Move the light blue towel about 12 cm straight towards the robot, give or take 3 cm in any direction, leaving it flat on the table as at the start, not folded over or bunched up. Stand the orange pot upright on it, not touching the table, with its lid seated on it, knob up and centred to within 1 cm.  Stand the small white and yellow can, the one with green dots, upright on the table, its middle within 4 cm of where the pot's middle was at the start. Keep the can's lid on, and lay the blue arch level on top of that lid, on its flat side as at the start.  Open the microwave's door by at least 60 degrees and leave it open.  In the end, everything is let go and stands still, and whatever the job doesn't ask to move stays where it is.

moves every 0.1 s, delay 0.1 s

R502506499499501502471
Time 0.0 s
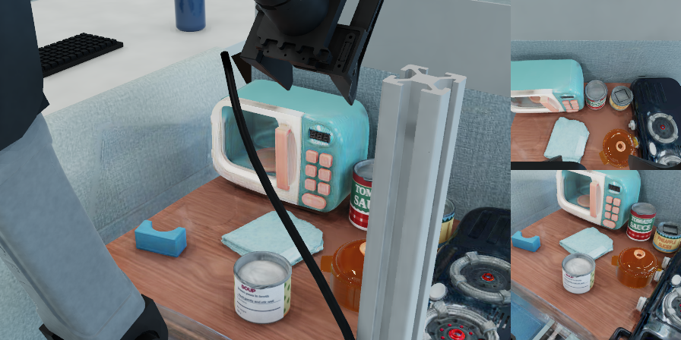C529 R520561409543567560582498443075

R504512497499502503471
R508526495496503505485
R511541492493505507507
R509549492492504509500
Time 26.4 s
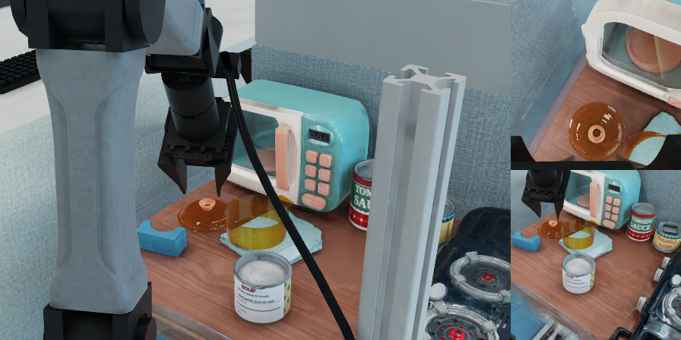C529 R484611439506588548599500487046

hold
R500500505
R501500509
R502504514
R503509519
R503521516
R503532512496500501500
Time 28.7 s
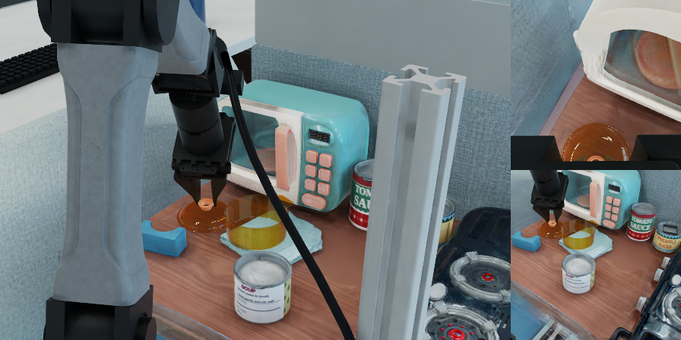C529 R485619446506587549599500487021

R500494498499500500495
R500487498499500500505
R496468493499501500500
R493449487
R493434480500504500500
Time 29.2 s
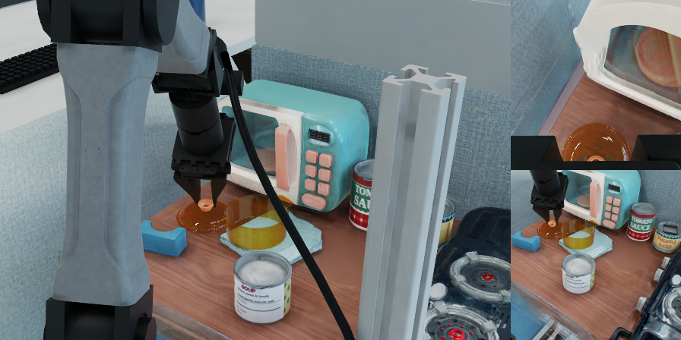C529 R484619444506588546599500487021

R494421482504505499500
R508434483505507499500
R522453481504507499500
R525474482501506499500
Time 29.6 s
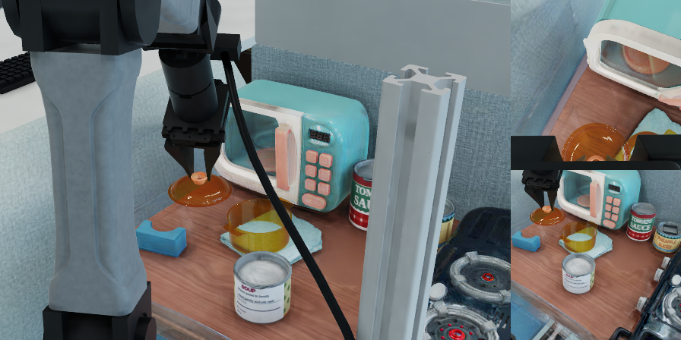C529 R484603438507588547599501485021

R533488480500506500500
R535494479500504500500
R535495479
R526492486503500500500
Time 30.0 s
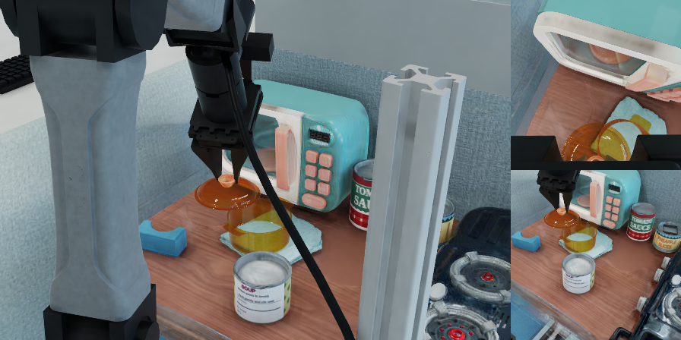C529 R495603432511589544597500476021

R520489492504499500500
R515487496505498500500
R515486498506498500500
R514487498506499500500
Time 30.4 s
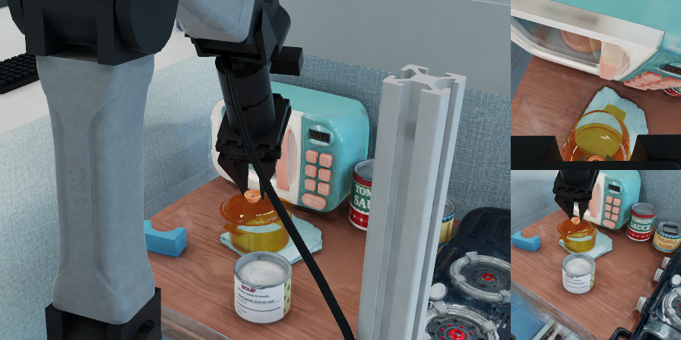C529 R502605427512590542597499474021

R513487499506499499500
R510485503507498499500
R506484506507498499500
R506483506508498499500
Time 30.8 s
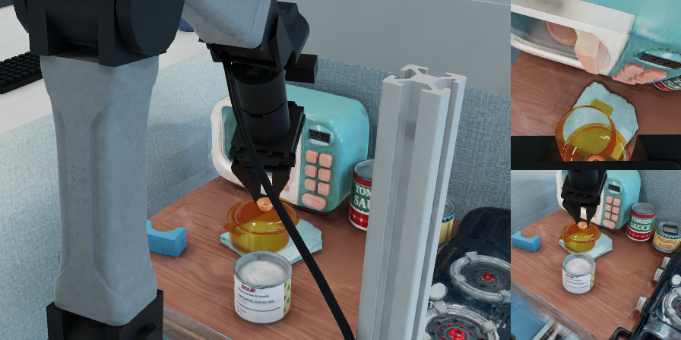C529 R506606424512591541596500473021

R507484505507499499500
R509485504507499499500
R509485504507499499500
R506485506507499499500
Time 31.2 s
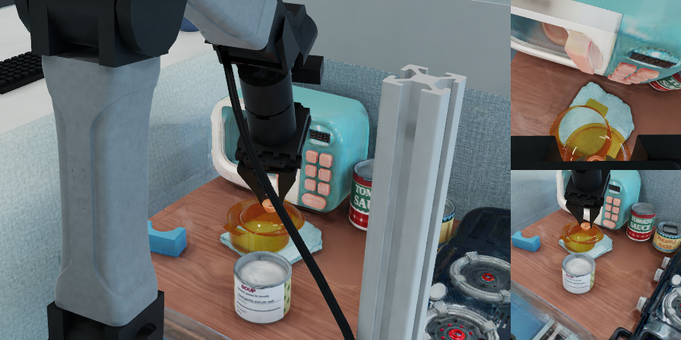C529 R508606424512590541596500473021

R503485507507499499500
R501484507507499499500
R501484507507499499500
R501484507506499499500
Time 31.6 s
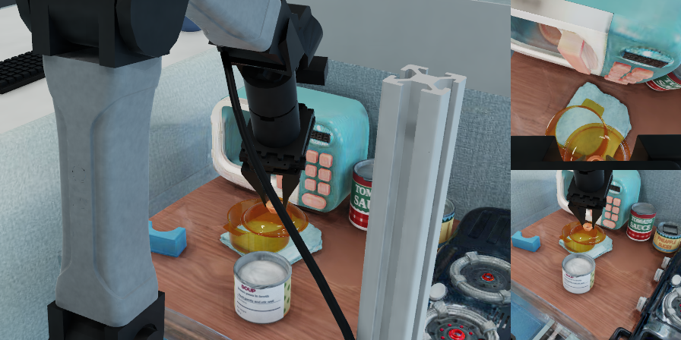C529 R509606423512590542596500473021

R502485507506499498500
R502489506504499499500
R502494504
R501498502
